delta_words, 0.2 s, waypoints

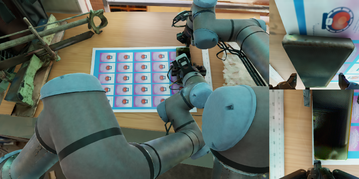R 214 787 556, 0 99 11, -100 0 2, 0. L 186 778 438, 1 65 76, -100 -1 2, 82. Camera 802, -5 92 38, 100 6 0

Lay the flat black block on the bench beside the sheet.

R left 1 down 2 near 2 tipaway 0 open 1 L right 0 tipaway 0 close 40
